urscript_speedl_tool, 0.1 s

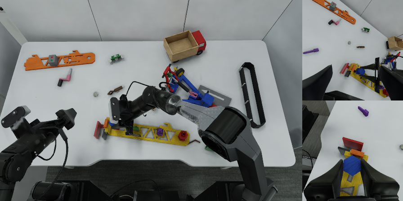R -151 765 247, -69 71 -15, -20 1 98, 31. L -273 589 198, 12 72 69, 83 -45 33, 90. Camera 847, -2 92 40, 100 2 0

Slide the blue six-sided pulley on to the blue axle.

speedl(in_tool([-0.020, -0.001, 0.017, 0.00, 0.00, 0.00]), a=5) # right
rq_move(255) # right
speedl(in_tool([0.000, 0.000, 0.000, 0.00, 0.00, 0.00]), a=5) # left
rq_move(24) # left
